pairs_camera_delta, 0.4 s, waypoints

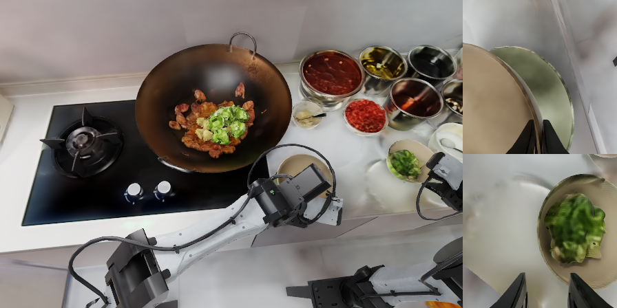R 535 73 705, -18 -9 98, 63 -77 5, 30. L 191 129 681, 51 17 84, -16 98 -10, 7. Camera 783, 0 -46 -89

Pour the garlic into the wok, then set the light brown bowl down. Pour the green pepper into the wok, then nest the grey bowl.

R: position x=-1 y=+1 z=+0 rotation rx=-0.1 ry=-0.1 rz=+0.1 grip=+1 | L: position x=+2 y=+3 z=+6 rotation rx=+0.4 ry=+0.1 rz=-0.1 grip=-7
